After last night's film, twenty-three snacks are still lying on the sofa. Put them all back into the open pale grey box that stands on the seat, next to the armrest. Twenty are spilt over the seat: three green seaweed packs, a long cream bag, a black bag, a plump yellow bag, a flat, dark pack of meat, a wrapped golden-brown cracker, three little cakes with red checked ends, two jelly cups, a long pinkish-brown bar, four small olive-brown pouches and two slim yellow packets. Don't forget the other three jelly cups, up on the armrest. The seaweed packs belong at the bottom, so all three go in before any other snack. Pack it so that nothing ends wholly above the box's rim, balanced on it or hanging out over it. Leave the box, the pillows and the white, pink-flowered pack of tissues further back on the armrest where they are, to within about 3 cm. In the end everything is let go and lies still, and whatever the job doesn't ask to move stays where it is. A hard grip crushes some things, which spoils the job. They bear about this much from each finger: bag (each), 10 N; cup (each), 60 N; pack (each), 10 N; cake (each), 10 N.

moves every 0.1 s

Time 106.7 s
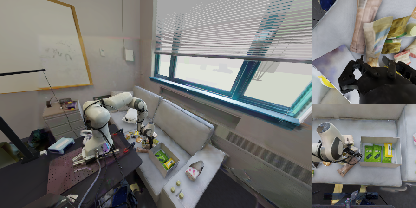C527 R502767455503598482485518597067e457602446

R499500500500500500493
hold
hold
R499500500499500500506
R499500500499500500506
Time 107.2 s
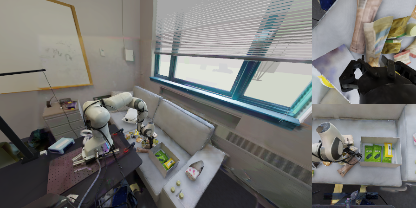C527 R502768456503598482485518597067e457602446

R499500500499500500496
R500499499499500500493
hold
hold
hold
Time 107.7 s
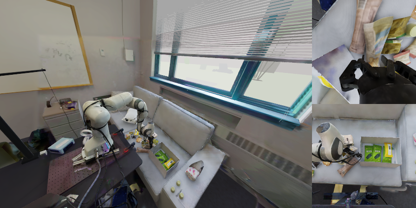C527 R502768456503598482484518597063e457602447

hold
hold
hold
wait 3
R501499500500500500506
R500499500500500500506
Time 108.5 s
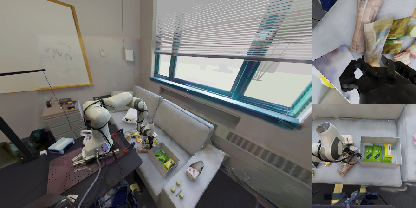C527 R502768455503598481484519597067e457602447

R500499500500500500496
R500499501500500500493
hold
hold
hold
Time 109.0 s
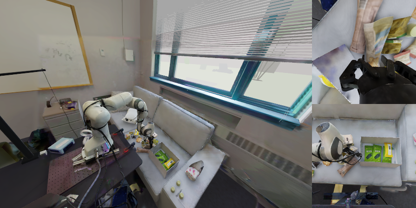C527 R502767455503598481484519597062e457602447

hold
R500500500500501500508
R500500500500501500508
R500500500501501500496
R500500500500501500491
R500500500500501500494
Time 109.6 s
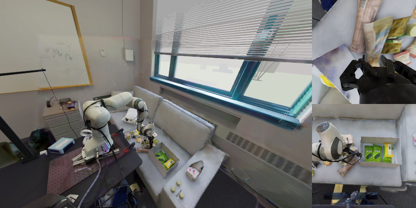C527 R502767456503598481484519597061e457602447

hold
hold
hold
R499501500500500500508
R499500500500500500508
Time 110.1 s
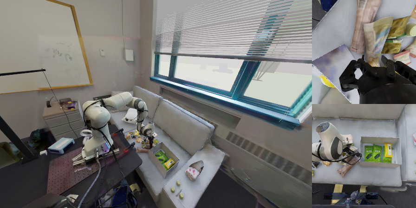C527 R502767455503598481485519597067e457602447

R499501500500500500496
R499501500500500500491
R499501500500500500494
hold
hold
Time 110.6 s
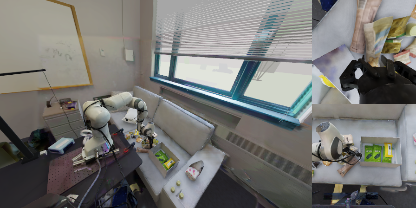C527 R502767456503598481485519597062e457602447

hold
R499501499500500500508
R499501499500500500508
R499501500500499500496
R500500501501499500491
R501499501501499500494
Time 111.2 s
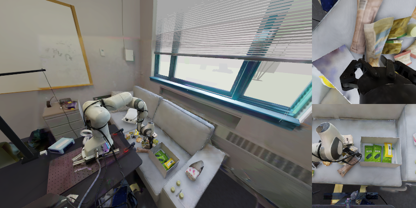C527 R502768455502598481485519597060e457602447

hold
hold
hold
R501499501501499500508
R501499501501499500508
R501499501501499500496
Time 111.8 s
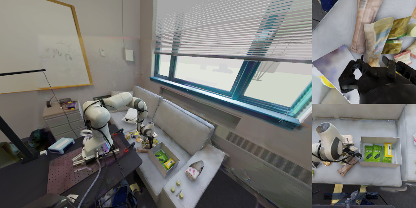C527 R502767455503598481485519597068e457602447

R500499501501499500491
R500500501501500500494
hold
hold
hold
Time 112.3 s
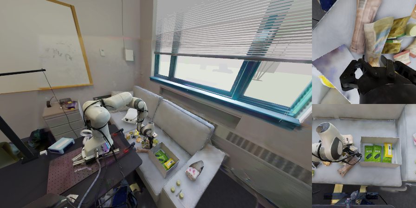C527 R502767456503598482485518597061e457602447

hold
R500500499500500500508
R500500499500500500508
R500500499499500500496
R500500500499500500491
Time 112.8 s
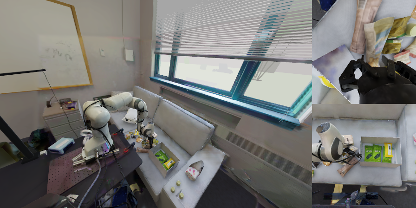C527 R502767455503598482485518597063e457602447

R500500500499500500494
hold
hold
hold
R500500500499500500508
R500500500499500500508
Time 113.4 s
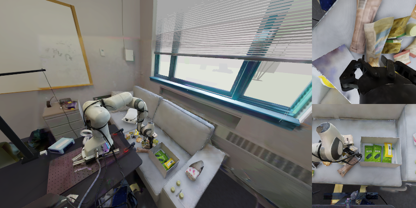C527 R502767456503598482485518597065e457602447

R500500500499500500496
R500500499499500500491
R500500499499500500494
hold
hold
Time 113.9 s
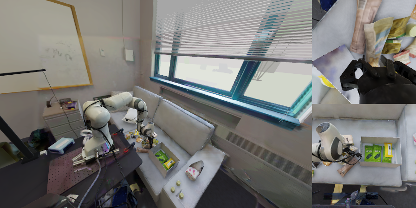C527 R502767456503598482485518597060e457602447

hold
R500501499500500500508
R500501499500500500508
R501501499500500500496
R501500500500500500491
R502499501500500500494
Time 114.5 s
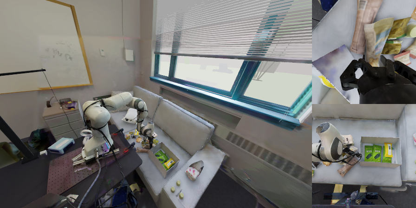C527 R502767455502598481485519597059e457602447

hold
hold
hold
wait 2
R501500500500500500508
R501500500500500500508
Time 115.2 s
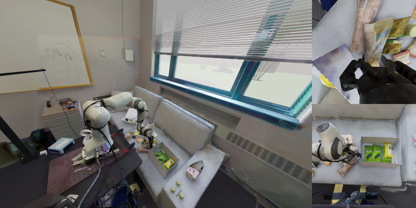C527 R502767456502598481485519597065e457602447

R500500500500500500496
R500500500500500500491
R499500499500500500494
R499501499
hold
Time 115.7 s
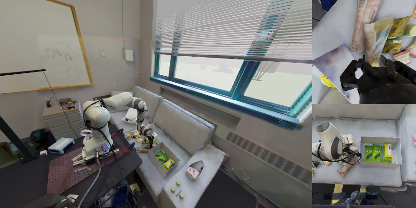C527 R502767456502598481485519597059e457602447

hold
R499501499500500500508
R499501499500500500508
R499501499500500500496
R500500500501500500491
R500499501501500500494
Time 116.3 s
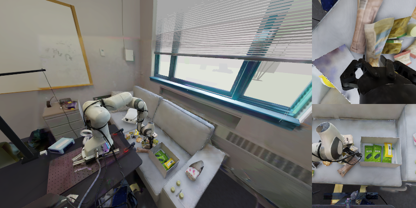C527 R502767455502598481485519597058e457602447

hold
hold
hold
R500500501501500500508
R500500501501500500508
R500500501501500500496
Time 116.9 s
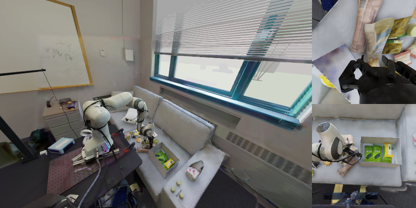C527 R502767455502598481485519597066e457602447

R500500501501500500491
R499500501500500500494
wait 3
R499493501
R499486501
R499472502
R499459503
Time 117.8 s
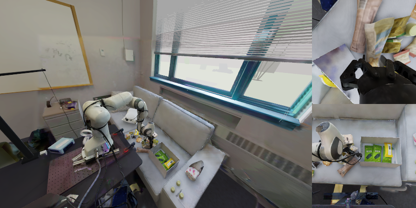C527 R503766456503598482485518597059e457600447

R498441503
R496428503
R496413500500503499500
R497404496500507497500
R510408482503517493500
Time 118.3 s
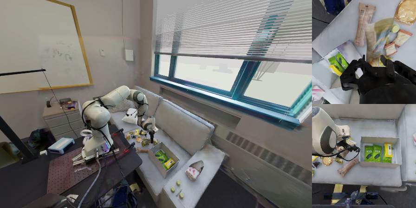C527 R505744459505599485489516598059e456582447

R523416470506527489500
R535440458509535487500
R542461451511538486500
R546479450513540486500
R549490452515541487500
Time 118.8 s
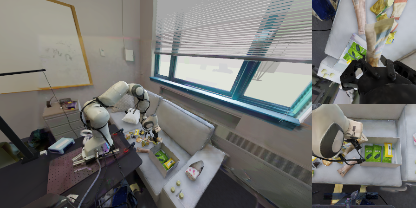C527 R521727445518598492531502595059e460568438

R551494457517541488500
R554497459519541488500
R558502460519538489500
R562508460519536490500
R552527469515527493500
